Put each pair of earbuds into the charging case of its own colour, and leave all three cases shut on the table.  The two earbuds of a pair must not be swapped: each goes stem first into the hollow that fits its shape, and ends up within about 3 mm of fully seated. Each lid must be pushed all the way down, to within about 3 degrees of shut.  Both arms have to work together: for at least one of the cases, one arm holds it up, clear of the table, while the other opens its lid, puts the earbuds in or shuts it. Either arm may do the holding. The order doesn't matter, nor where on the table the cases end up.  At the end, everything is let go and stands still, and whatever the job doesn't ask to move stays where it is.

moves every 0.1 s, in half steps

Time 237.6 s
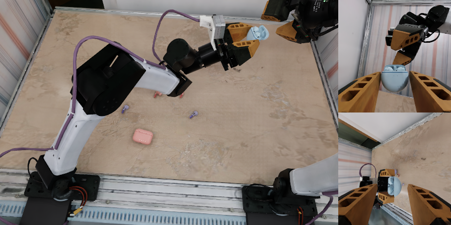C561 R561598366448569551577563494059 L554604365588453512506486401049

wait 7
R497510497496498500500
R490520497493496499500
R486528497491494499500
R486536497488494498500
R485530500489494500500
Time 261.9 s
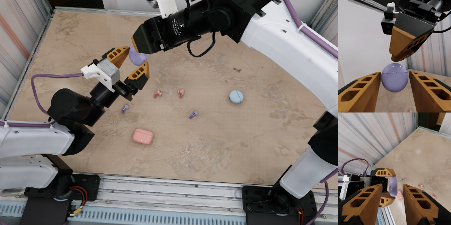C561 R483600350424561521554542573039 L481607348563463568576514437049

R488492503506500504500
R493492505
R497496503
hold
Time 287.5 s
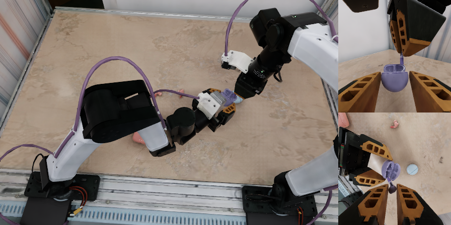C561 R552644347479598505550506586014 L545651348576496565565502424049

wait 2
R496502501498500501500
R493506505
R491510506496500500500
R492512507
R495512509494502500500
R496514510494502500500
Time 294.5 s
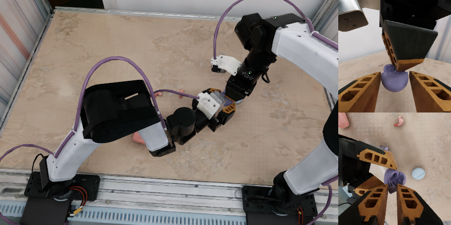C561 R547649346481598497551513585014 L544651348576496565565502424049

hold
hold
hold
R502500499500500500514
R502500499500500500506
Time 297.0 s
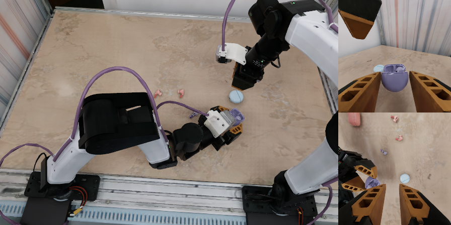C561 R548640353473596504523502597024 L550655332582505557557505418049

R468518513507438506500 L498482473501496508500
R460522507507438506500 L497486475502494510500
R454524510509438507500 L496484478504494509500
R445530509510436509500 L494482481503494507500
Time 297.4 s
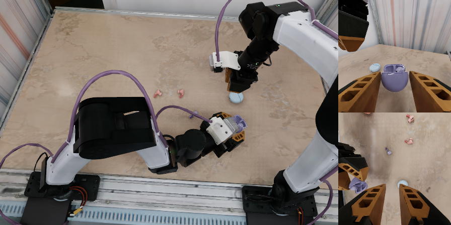C561 R545647353473596496496503600024 L551655327583508555555507417049

R442534510511438511500 L494482485502494506500
R439538509511438511500 L494482490502494506500
R438544506510438509500 L493482492502494506500
R439546499508440510500 L493480492504494505500
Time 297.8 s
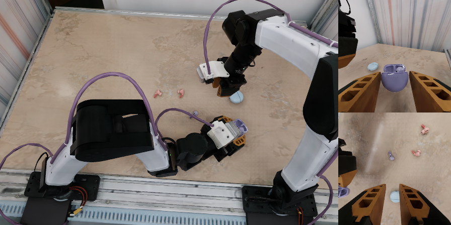C561 R537654354473596490467501595025 L551655324583510554554508416049

R441548493508442510500 L493480494503494503500
R446548489506446509500 L494480496503494503500
R450548483503450507500 L493480499503494503500
R464536484500462506500 L492480501503494503500
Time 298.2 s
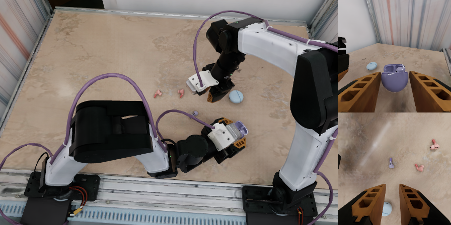C561 R530661353475596487445497584025 L551655322584510554553508416049

R470532484499468507500 L493478503503492501500
R474526484499472507500 L493478503503492501500
R475526482499474507500 L493478503503494501500
R477526479498476505500 L493478503503494501500
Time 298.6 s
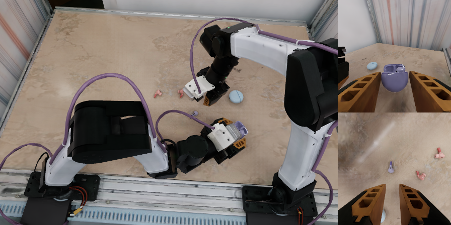C561 R527665352476596485436496577025 L551655322583510554554509416049

R477524479496478506500 L495480504503494501500
R478522483496480506500 L496490501
R483518483495484504500
R484518483495484504500 L498506501
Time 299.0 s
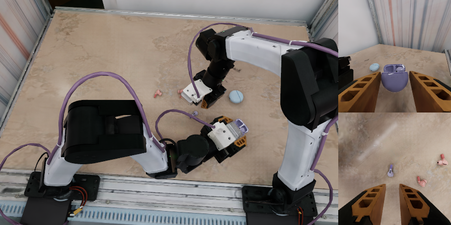C561 R525667351476596484431495572025 L550652323582510556555510417049

R484518481495484504500
R486516480494486502500
R488516481494488502500
R489514483494488502500
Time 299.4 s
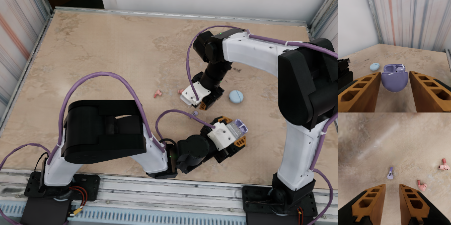C561 R524669350477596483428495569025 L550653323582511556556510417049

R491512484494490502500
R492510486494492502500
R492508486494494502500
R492506486494494502500
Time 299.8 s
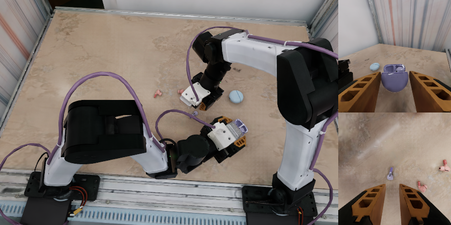C561 R524669350477596482427495568025 L550653323582511556556510417049

R492506486494494502500
R495506487494496502500
R496504491494498502500
R500502494
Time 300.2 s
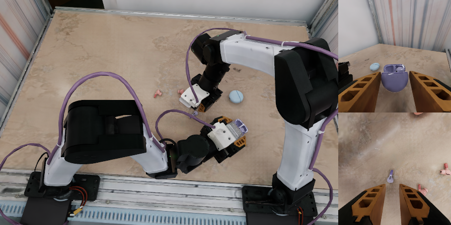C561 R523670348476595480425495566025 L550653323582511556556510417049

R500500496
R501498497
R503498497
hold
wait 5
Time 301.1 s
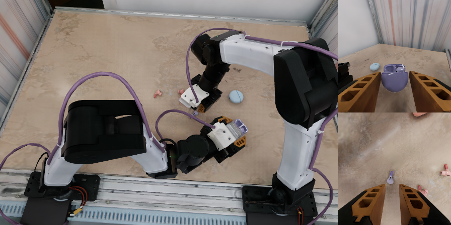C561 R523670348476595479425495566025 L550653323582511556556510417049

R502506495497500497500
R501514491495498498500
R500520489494498496500
R500524489494496496500
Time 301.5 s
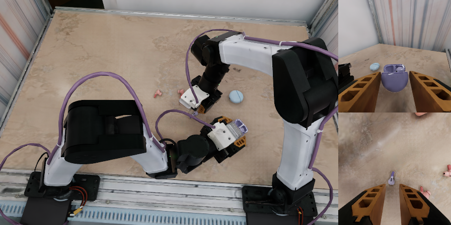C561 R523671347477595478425497566025 L550653323582511556556510417049

R501526491494496496500
R500524494494496496500
R499518496
R497516499
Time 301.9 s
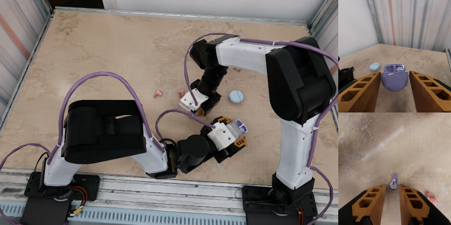C561 R524675346479594474425501566025 L550653323582511556556510417049

R497514499497496499500
R496514501
R496514501
R494510502
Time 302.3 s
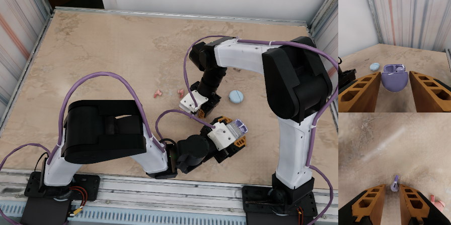C561 R524677346480594472424503565025 L550653323582511556556510417049

R495506504
R495504504
R495504504
R495504504
R493504505
R493504505
R495504504
R494500507
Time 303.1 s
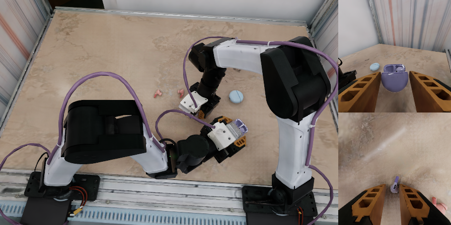C561 R524677345480594472424503564025 L550653323582510556556510417049

R496498506
R496498506
R496498506
R498498505
R498498505
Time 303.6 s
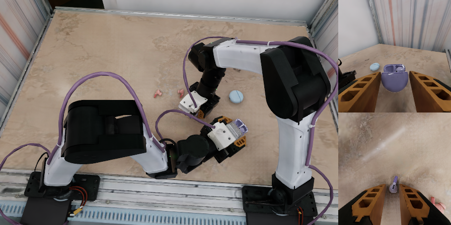C561 R524678346480594472423502564025 L550653323582510556556510417049

R499498503
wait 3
R499498503499500498495
R499498503499500498495
R501498502499500498491
R503500497497500499491
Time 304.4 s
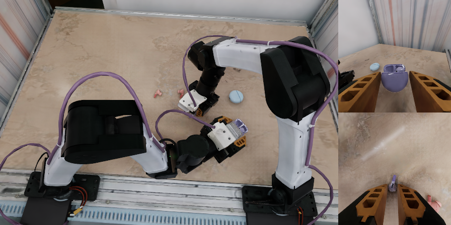C561 R523677347479594473423501564016 L550653323582510556556510417049

R504502494497500497492
R504502494497500497493
R504502494497500497495
R505502496497500499495
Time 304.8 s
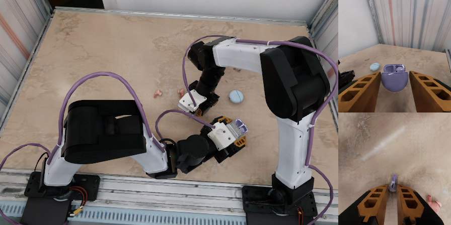C561 R523677347479594473423501564015 L550653323582510556556510417049

R505502496497500499506
R504502494
R504502494
R505502496
R505502496
R503502497
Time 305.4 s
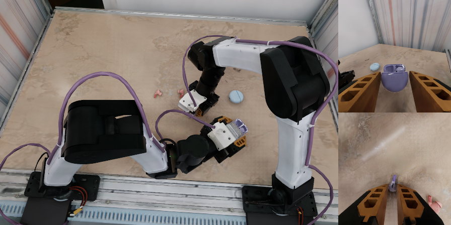C561 R523677347479594473423502564015 L550653323582510556556510417049

R503502497
hold
hold
R504496494497500497500
R509490490496500495500 L501500497
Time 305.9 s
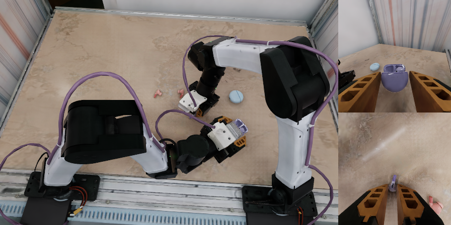C561 R523677346480594472423503564015 L550653323582510556556510417049

R512472493497500493500 L506498493499506498500
R513456499501500493500 L509496490501512497500
R514430514514500492500 L513498490500518496500
R516408524524498490500 L517498489500526496500
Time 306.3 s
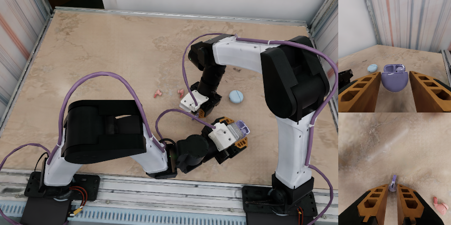C561 R525674344484593468423509563015 L551652321585509552552509415049

R516402528529498493500 L516502496501524497500
R513382533538500493500 L513508501502526499500
R516378530541500494500 L514512503503528501500
R520374529545500493500 L514514503504530500500
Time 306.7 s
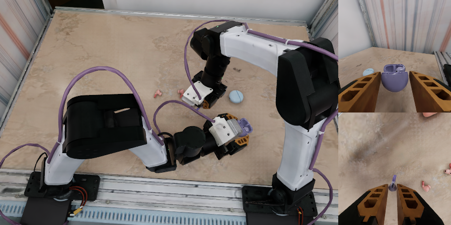C561 R528662347488597479422504563015 L553650323590507543543507410049

R516400524536502494500 L511518500503524501500
R519400520536504494500 L512520497504524500500
R521398520538504493500 L512522497504528500500
R525382520545506493500 L512524502504530500500
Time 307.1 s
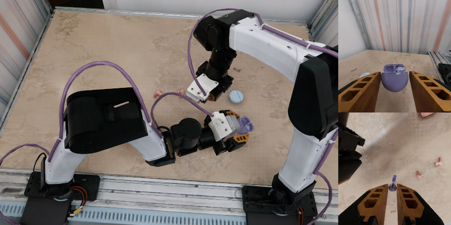C561 R530652349492599490421500562015 L553649324594504534534507406049

R519394520540506497500 L510524503503524501500
R523392519542506496500 L511516500504524499500
R528392517543508496500 L513510499503528497500
R534384514549508493500 L511508506505530496500
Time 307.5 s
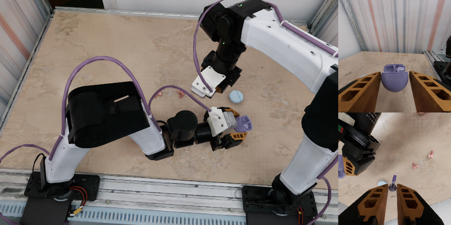C561 R533641349495600503421494561015 L553649325597503524524507403049

R538370513556510495500 L508500514505532491500
R541366512559510496500 L507496512504534490500
R539376512555510497500 L507494508504534490500
R548378511560512493500 L505482513504540488500
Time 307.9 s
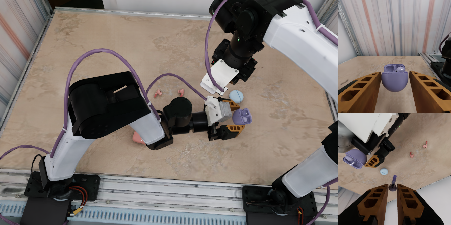C561 R539627349499598522421486559015 L553646330599497512512508401049

R552376512565512491500 L500472517503544486500
R558378511571512489500 L493456531500546483500
R562386510573512488500 L487448538498546484500
R556414510564512487500 L485450538497542486500
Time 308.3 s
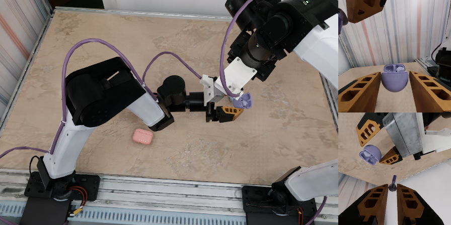C561 R547615346506590543420479556015 L551635338599485495497512401049

R545436514555508487500 L484456536496536491500
R529448523548508491500 L489478526494528496500
R519462525541506494500 L492494523492522501500
R512472523535506497500 L496500523490518502500
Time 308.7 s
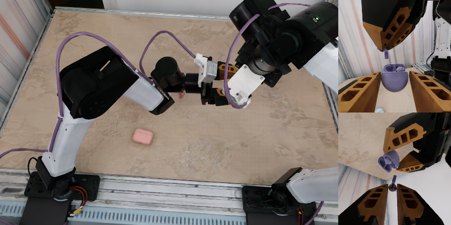C561 R552614345515585551418481554015 L548625342596479483486515402049

R505484524528508500500 L500512522489512504500
R501486525524508501500 L504520520490508506500
R498482527524510506500 L507530512488506509500
R496484527524510506500 L509532512490504508500
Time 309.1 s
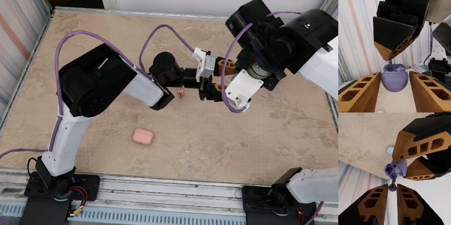C561 R553617345518584551418485555015 L547623343595478479482514403049

R494488528522510506500 L510532513490502508500
R492492529520510507500 L510532515490502508500
R492488529520510507500 L508528514492500507500
R492488529520512507500 L504520511493500505500
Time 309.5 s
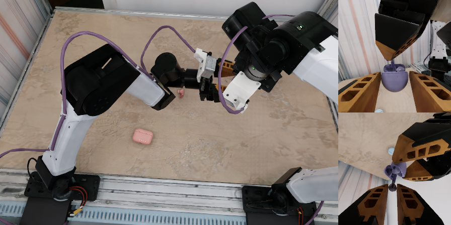C561 R552620345520585549418487555015 L547626344595479479481512403049

R492488529520512507500 L502512506495500504500
R492486529520512507500 L503506503
R493484526523510508500 L503506501
R493482526523510508500 L503504501
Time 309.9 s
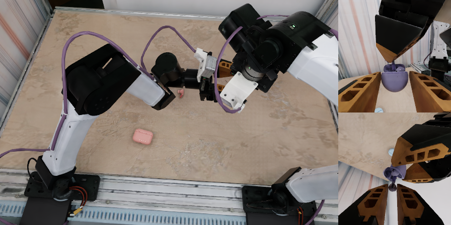C561 R552622345521585547418489557015 L548627345596479479481510402049

R495480526523508508500
R493476526523508508500
R493474526523508508500
R493476526523508508500
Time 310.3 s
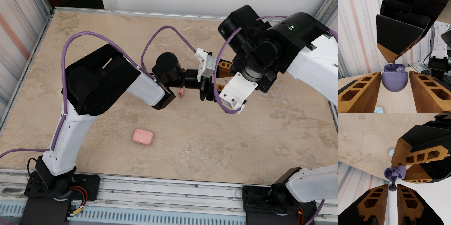C561 R552622345521586547419489557015 L548627345596480479481509402049

R495474526525508507500
R495474526525508507500
R494476522523508508500
R496478517518506508500
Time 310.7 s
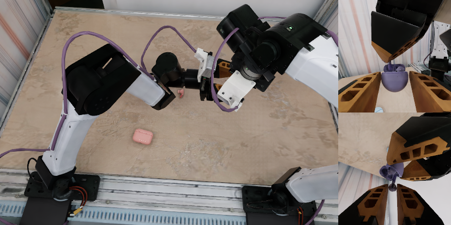C561 R552621347522583551420485558015 L548627345596480479481509402049

R496480510514504507500
R500484504509502505500
R500490500
hold
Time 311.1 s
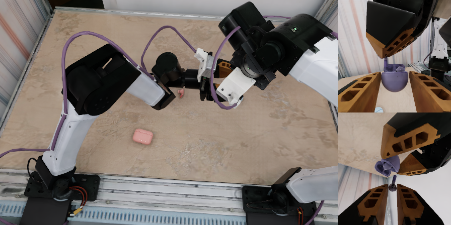C561 R551619349521581555421480559015 L548627345596480479481509402049

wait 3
R500504496
R501508491498500501500
R502510488
R502508488499502503500
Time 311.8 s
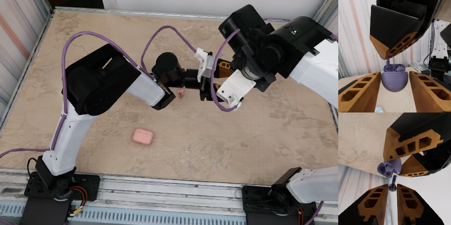C561 R552620347521581555421481559015 L548627345596480479481509402049

R501506491
R500504494
R499506496
R496508500498502501500
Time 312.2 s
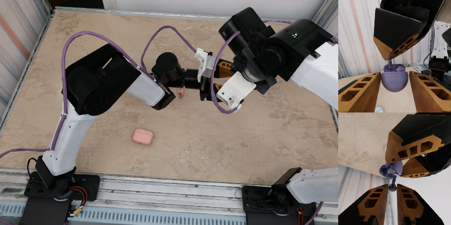C561 R552620347521581555422480559015 L548627345596480479481509402049

R496510501
R494510502496502501500
R494512502
R494514502
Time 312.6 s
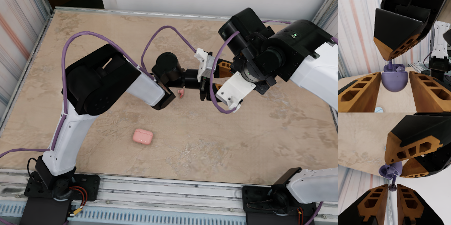C561 R552620347521581555423479560015 L548627345596480479481509402049

R493516503495502498500
R493518503493502499500
R493518503493500499500
R495516504494500496500
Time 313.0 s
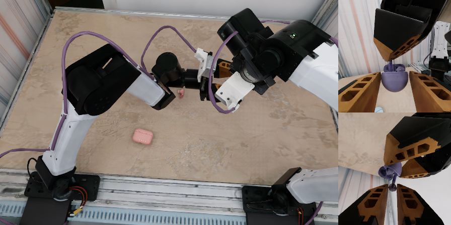C561 R551621347521581554423479560015 L548627345596480479481509402049

R495516504495500498500
R494516502495500498500
R495516504495500498500
R496514501495500498500
R496510501
R498504501
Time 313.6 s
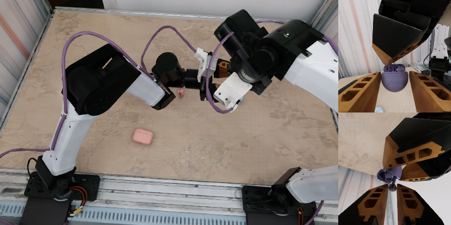C561 R551622347522582553423481561015 L548627345596480479481509402049

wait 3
R497502497
R495502498498498501500
R494500496
R493500494
R493500494
R495500493
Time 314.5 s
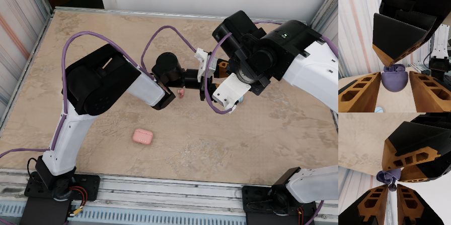C561 R550623347521582553423481560015 L548627345596480479481509402049

R498498494
R499498496
R499500496
R499498496
R499498496
R499498496
R499496498
R499496498
R499496498
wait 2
R500496500
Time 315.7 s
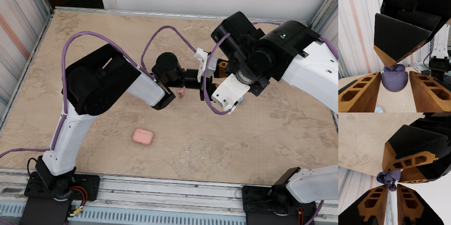C561 R549623346521582552422482560015 L548627345596480479481509402049

R498496501
hold
hold
hold
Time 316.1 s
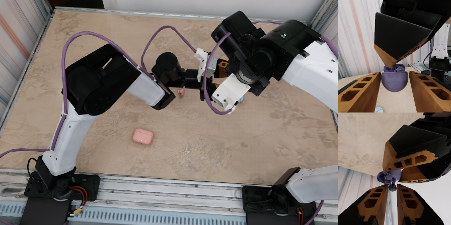C561 R550623346521583552422482560015 L548627345596480479481509402049

hold
R499500503502498499500
R501502504
R499504503499496498500
R498508501
R498510501
R496512501497498497500
R496514501
R496514501
R497512503
R497512503
